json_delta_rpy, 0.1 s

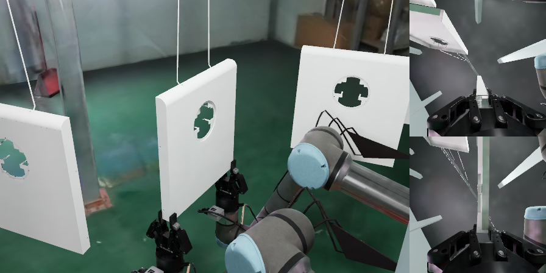R 681 -176 788, 0 0 100, -99 14 0, 31. L 721 132 790, 1 0 100, -99 13 1, 30. Camera 264 882 1495, 37 -80 -48, -90 -43 0

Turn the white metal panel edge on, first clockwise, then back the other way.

{"right": {"position": {"x": -10.7, "y": 3.8, "z": 0.0}, "rotation": {"roll": -0.5, "pitch": 0.1, "yaw": -4.0}}, "left": {"position": {"x": 10.1, "y": -3.7, "z": 0.1}, "rotation": {"roll": 0.0, "pitch": 0.0, "yaw": -4.0}}}
